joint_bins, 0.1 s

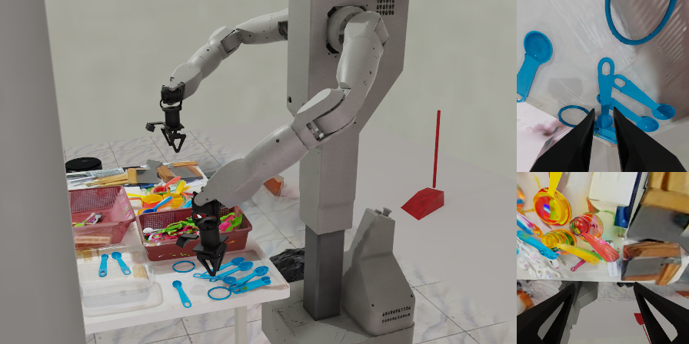R joints -62 -63 88 99 -140 -47 -60, 518 -318 190, 0 0 -100, 0 -100 0, 89. L joints 60 48 -97 -60 38 49 40, 595 416 37, -8 2 -100, -69 -72 4, 29. Torso joints -182. Base. Head 9 54. Camera 1038 1841 884, -35 -87 -34, -93 38 0

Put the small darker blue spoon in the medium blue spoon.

128 128 128 128 128 128 128 255 128 128 128 128 128 128 128 80 128 128 128 128 128 128
